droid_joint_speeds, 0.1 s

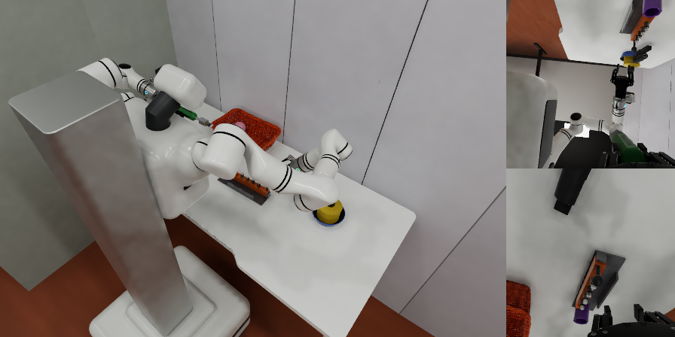R joints 28 83 -99 -72 -89 -91 -101, 280 -166 134, -12 62 -78, -94 -33 -11, 35. L joints -2 -80 -89 -68 43 -103 278, 217 177 322, 2 -99 -11, 99 3 -10, 28. Camera -392 -618 1027, 55 43 -72, 62 -79 0

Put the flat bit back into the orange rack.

[-0.19, 0.27, 0.20, -0.16, 0.06, -0.12, 0.13, 0.44, 0.00, 0.00, 0.00, 0.00, 0.00, 0.00, 0.00, 0.99]
